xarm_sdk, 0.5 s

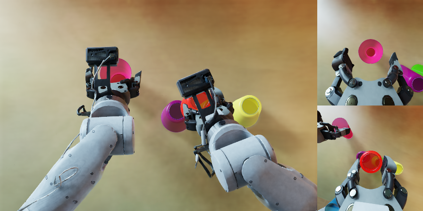R 441 -107 170, 63 22 -74, 34 -94 1, 62. L 532 84 101, 71 0 -71, 0 -100 0, 107. Camera 226 -5 1174, 21 -1 -98, -5 -100 0
right.set_servo_cartesian([441.4, -106.6, 170.2, 179.4, -42.0, 20.5])
right.set_gripper_position(437)
left.set_servo_cartesian([532.3, 84.4, 101.1, -179.9, -45.1, -0.2])
left.set_gripper_position(754)

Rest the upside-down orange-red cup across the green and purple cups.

right.set_servo_cartesian([439.7, -105.5, 153.2, 179.6, -41.8, 20.5])
right.set_gripper_position(178)
left.set_servo_cartesian([540.5, 85.3, 68.1, -179.8, -44.9, -0.2])
left.set_gripper_position(759)
